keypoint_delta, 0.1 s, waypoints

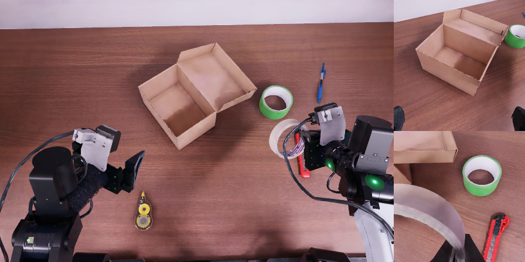R 241 705 263, -28 68 67, 95 9 31, 8. L -164 649 216, 41 51 76, 90 -8 -43, 87. Camera 902, -1 93 36, 100 1 0

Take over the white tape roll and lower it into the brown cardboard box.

R422511513470445523452444523 L541435552510535431547532471
